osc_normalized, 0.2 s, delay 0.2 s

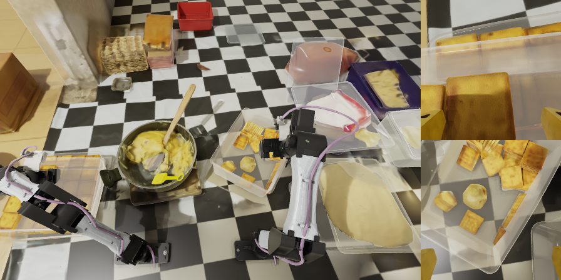R 282 -280 305, 47 -1 -88, 0 -100 2, 94. L 300 634 135, 64 9 -77, -3 -99 -14, 75. Camera -108 -17 967, 55 -3 -83, -3 -100 1

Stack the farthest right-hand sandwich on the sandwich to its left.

[0.000, 0.000, 0.000, 0.000, 0.000, 0.000, -1.00, -0.001, 0.004, 0.000, 0.006, -0.005, -0.005, -0.57]
